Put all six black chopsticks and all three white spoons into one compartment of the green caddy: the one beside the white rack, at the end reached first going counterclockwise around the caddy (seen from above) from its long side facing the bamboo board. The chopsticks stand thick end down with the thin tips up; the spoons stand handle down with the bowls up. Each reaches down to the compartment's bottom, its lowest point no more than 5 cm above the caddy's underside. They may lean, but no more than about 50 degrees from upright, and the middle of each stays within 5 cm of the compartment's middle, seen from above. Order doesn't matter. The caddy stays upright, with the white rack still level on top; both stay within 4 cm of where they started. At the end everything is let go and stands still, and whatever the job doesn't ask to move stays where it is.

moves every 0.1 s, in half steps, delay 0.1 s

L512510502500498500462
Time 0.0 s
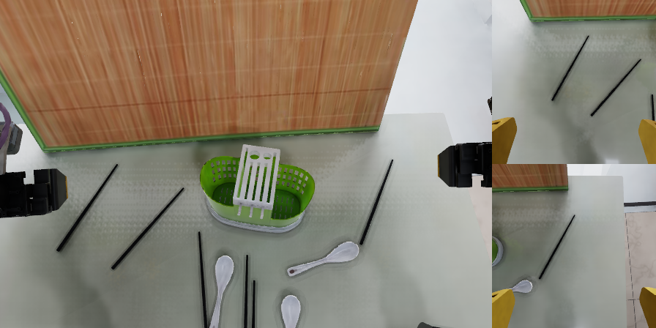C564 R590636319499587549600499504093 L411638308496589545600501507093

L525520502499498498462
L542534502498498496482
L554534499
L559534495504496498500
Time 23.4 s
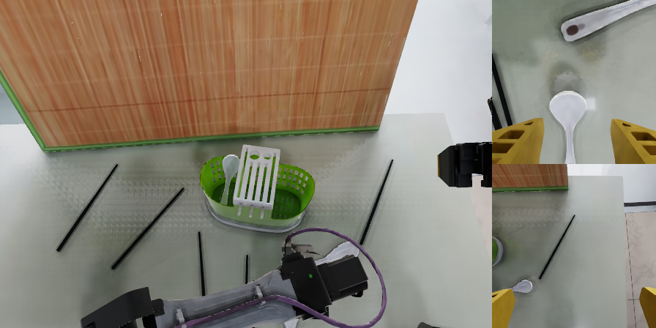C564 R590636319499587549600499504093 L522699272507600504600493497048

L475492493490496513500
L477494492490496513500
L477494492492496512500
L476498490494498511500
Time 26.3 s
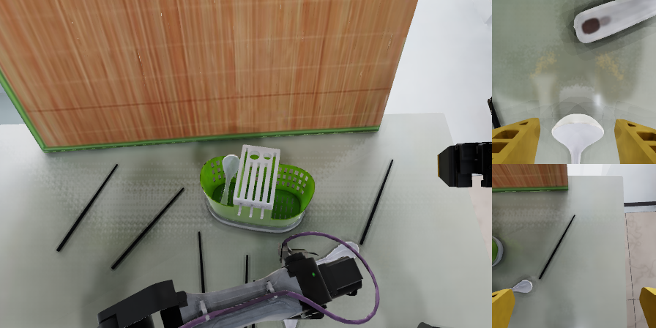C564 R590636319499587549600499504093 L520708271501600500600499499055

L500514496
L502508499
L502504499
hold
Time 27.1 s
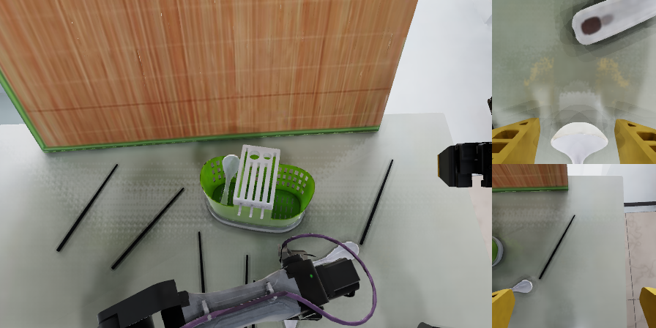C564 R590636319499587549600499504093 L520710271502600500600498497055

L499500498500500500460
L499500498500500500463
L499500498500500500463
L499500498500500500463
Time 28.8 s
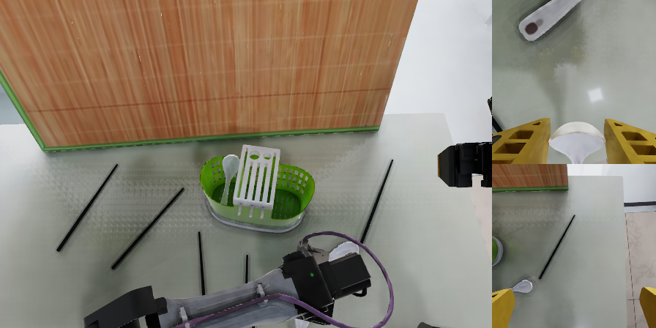C564 R590636319499587549600499504093 L527697270515599499595485473038

L545346533513534444490
L536336550516532441490
L530364544516522450490
L525356548517522447490
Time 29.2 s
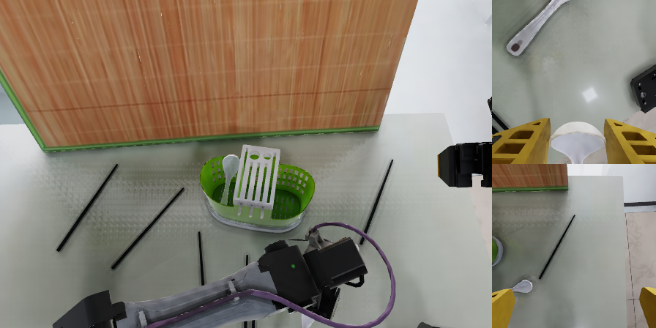C564 R590636319499587549600499504093 L529684273531595498586471458038

L513348555520522446490
L510366548516516452490
L499350559522514449490
L485344561526514448490
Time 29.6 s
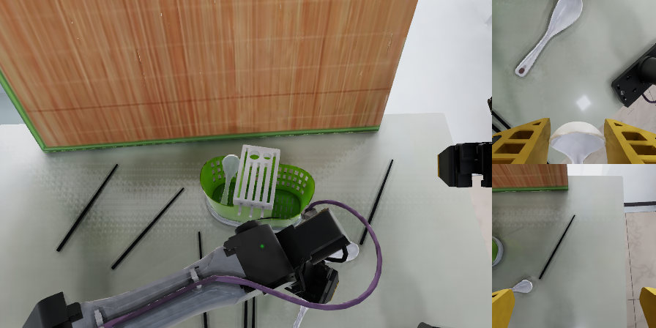C564 R590636319499587549600499504093 L528672279544590500577461450038

L468336572531514445490
L476360560528510453490
L470370552528508458490
L462384549527508462490
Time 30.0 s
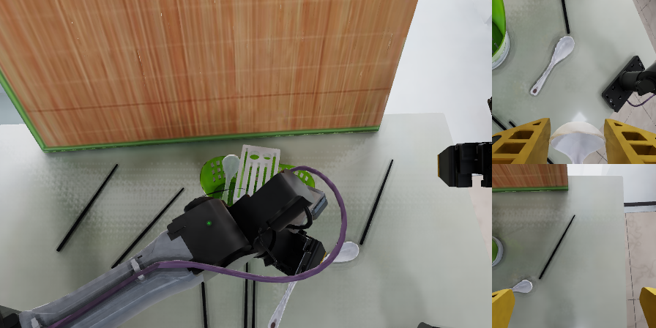C564 R590636319499587549600499504093 L522657288559581507569455444038

L455388552529508461490
L448384557531504461490
L452384546534508462490
L456386540536510463490
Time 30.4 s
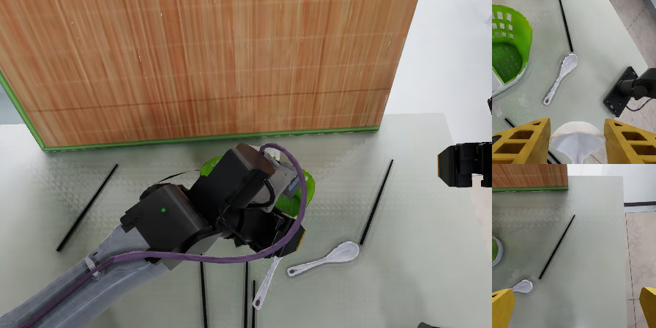C564 R590636319499587549600499504093 L514648296566574513565453440038

L454392539538510466490
L453392537540510466490
L450390536544510466490
L448390535546510465490
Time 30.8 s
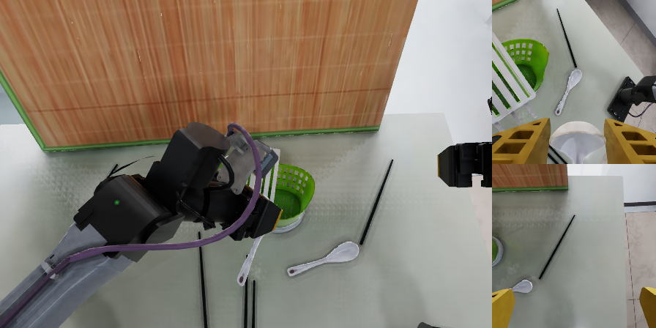C564 R590636319499587549600499504093 L506641302572566520560455434038

L448388535551510465490
L447388538555512466490
L447390540560512468490
L446392542563512469490
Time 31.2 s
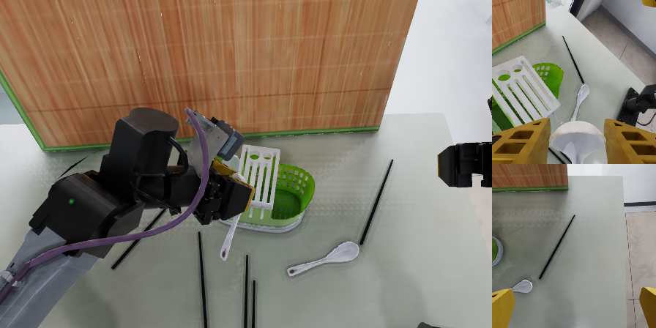C564 R590636319499587549600499504093 L497634309578555529556460427038

L449404550565512470490
L453412553568512471490
L469420535557512476490
L483428531553512477490
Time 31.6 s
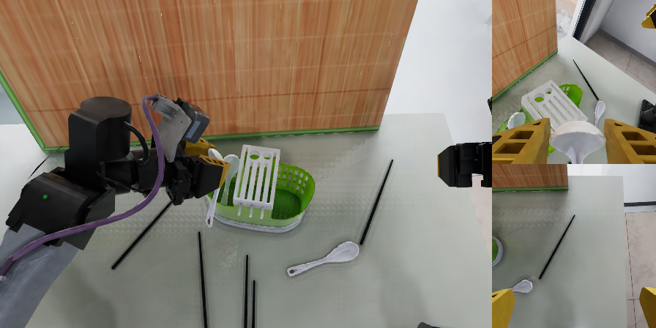C564 R590636319499587549600499504093 L488631319582543538552469421038

L492432527552512478490
L491446530549510481490
L491446525543508484490
L496446521539508485490
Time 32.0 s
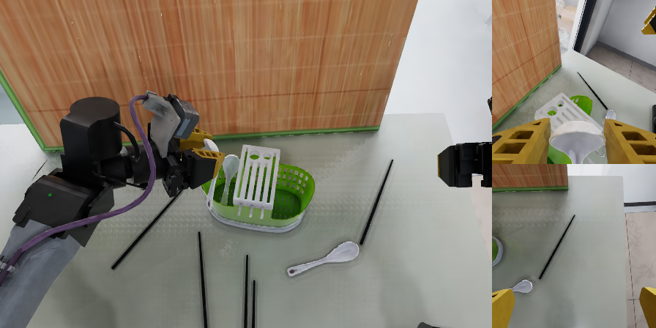C564 R590636319499587549600499504093 L487631323586533540548477416038

L500452520536508487490
L500462520532508489490
L498468520528506488490
L498468520526506489490
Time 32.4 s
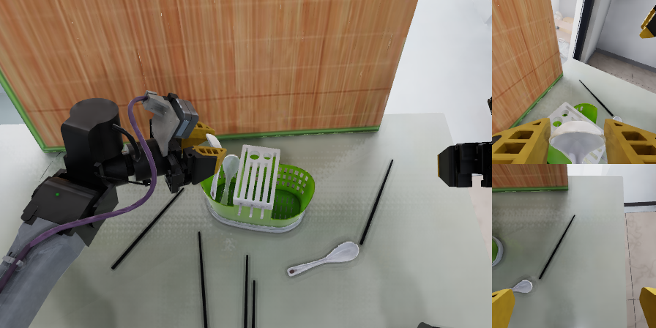C564 R590636319499587549600499504093 L487631325588527540545483413038

L497466519526506489490
L497462519527504491490
L495460513525504492490
L493456509523502492490
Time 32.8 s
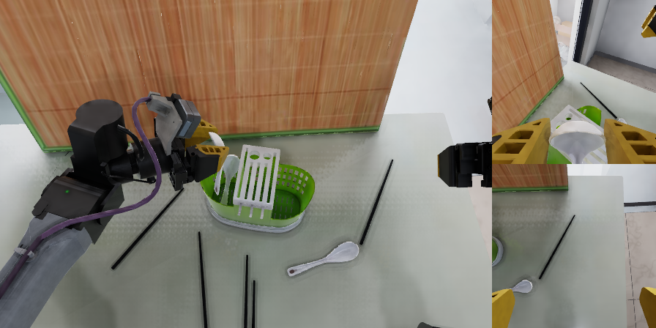C564 R590636319499587549600499504093 L488633327588524540544485411038

L492456506520502491490
L492458506518502492490
L492460506517502493490
L491458504517502493490
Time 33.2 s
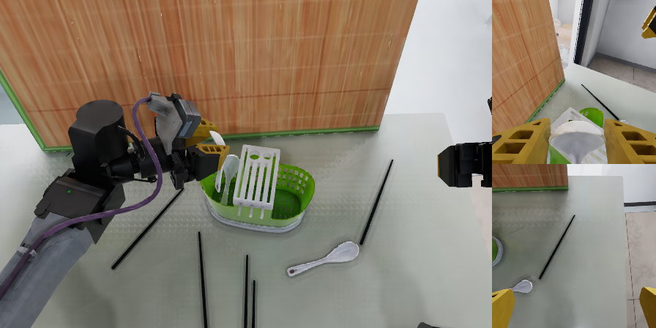C564 R590636319499587549600499504093 L488633328589523540544487411038

L493462503515502494490
L496468502511502495490
L499474498509502496490
L499480498506500498490
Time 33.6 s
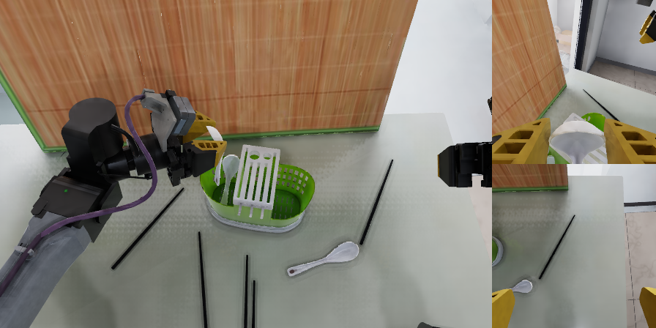C564 R590636319499587549600499504093 L488630328590519540543490410038

L497484499
L497486499
L497486499
L499488498
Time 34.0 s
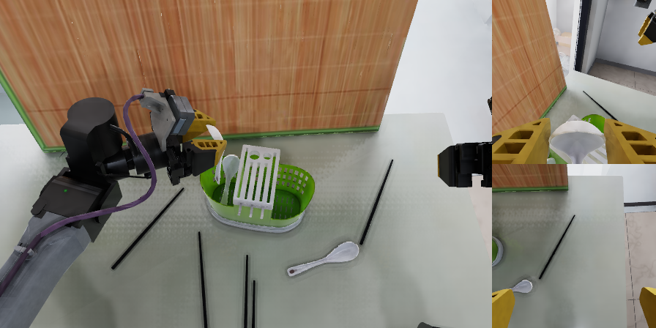C564 R590636319499587549600499504093 L488629328590518540542491410038

L499490498
L499494498
L499494498
L499496498
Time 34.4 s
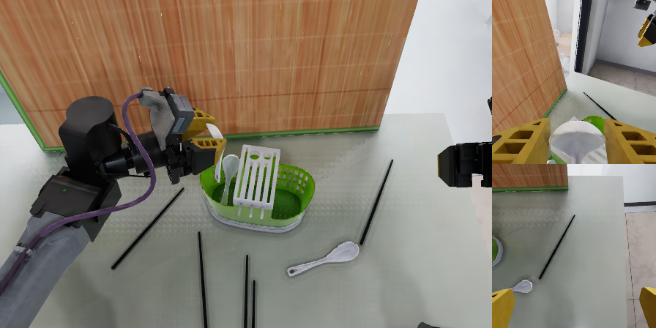C564 R590636319499587549600499504093 L488628329590517540542491410038

hold
hold
hold
L500504500
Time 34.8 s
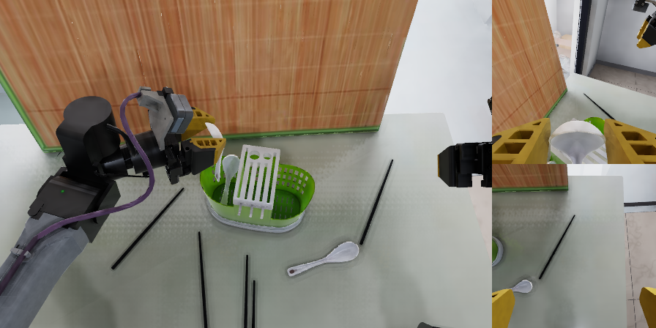C564 R590636319499587549600499504093 L487627328590517541542492410038

L500504500
L500504500
L500504500
L501514502503500501490
L502524504504500500490
L500544504506500499490
L501564506508500499490
L502582504
L502582506506500499490
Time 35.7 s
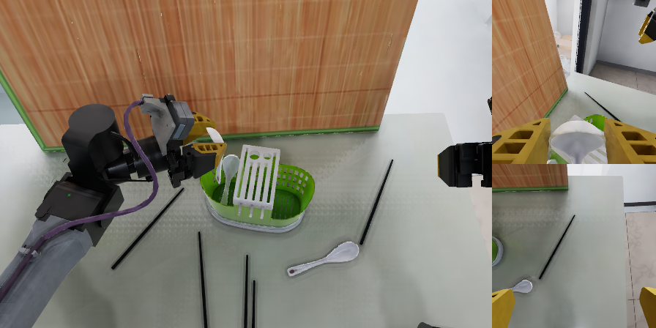C564 R590636319499587549600499504093 L487633328590516541542493410038

L501580506506500499490
L502584510
L502596510
L502608510498500501490
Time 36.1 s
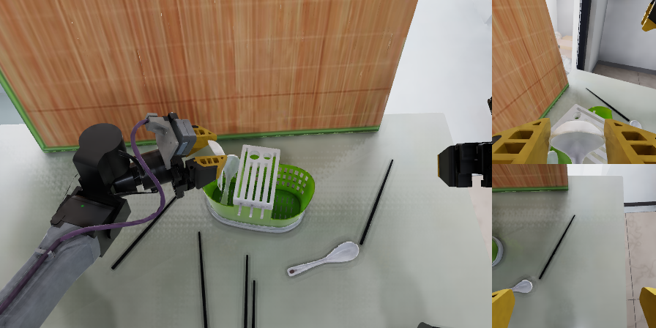C564 R590636319499587549600499504093 L487641328590514541542495409038

L501608508494500502490
L501596506
L502574504
L501566502498500501490
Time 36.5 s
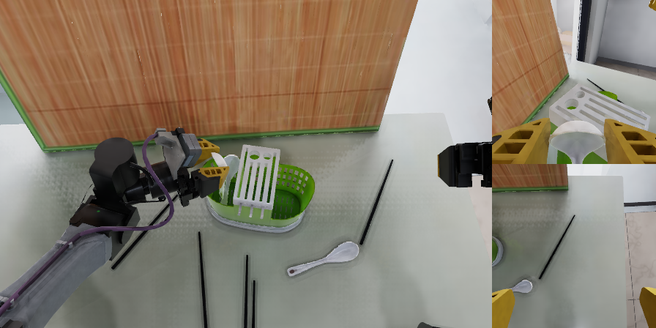C564 R590636319499587549600499504093 L488654328590515541542494410038

L500562500
L500564500494500502490
L499564498493500503490
L499560498493500503490
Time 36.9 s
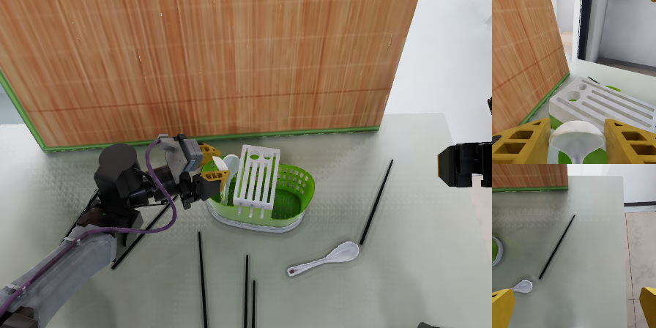C564 R590636319499587549600499504093 L488657329590514541542495410038

L498560496493500503490
L498562496493500503490
L498564496491500504490
L498560496491500504490
